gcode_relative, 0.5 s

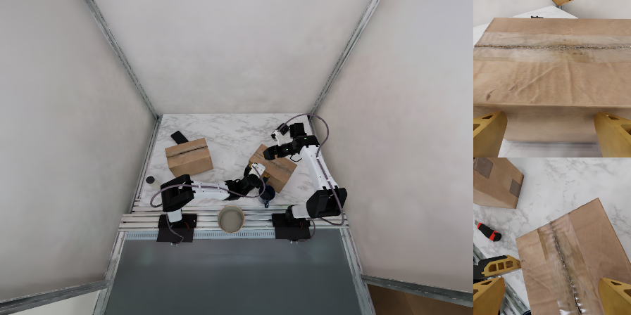R 296 -183 221, 25 59 -76, 51 -75 -42, 78. L 229 -137 149, 73 -56 -39, -61 -80 1, 72. Camera -157 1 984, 49 -1 -87, -1 -100 1

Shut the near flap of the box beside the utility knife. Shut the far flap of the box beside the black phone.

T1 G91 G1 X-0.1 Y-0.3 Z0.0 A0.0 B0.4 C0.0 S77.0
T2 G91 G1 X-16.3 Y26.9 Z-6.7 A4.4 B2.4 C-0.9 S70.6
